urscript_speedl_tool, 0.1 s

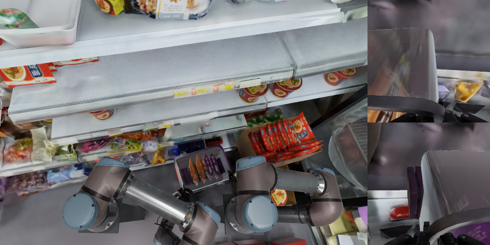R 366 1503 294, -44 67 60, -89 -21 -41, 11. L 24 1507 185, -7 66 75, -98 9 -18, 9. Camera 1934, 2 91 41, 100 -2 0

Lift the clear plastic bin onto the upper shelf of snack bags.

speedl(in_tool([-0.040, 0.001, -0.036, 0.04, -0.01, 0.04]), a=5) # right
rq_move(255) # right
speedl(in_tool([-0.057, -0.012, -0.015, 0.05, 0.01, 0.04]), a=5) # left
rq_move(254) # left
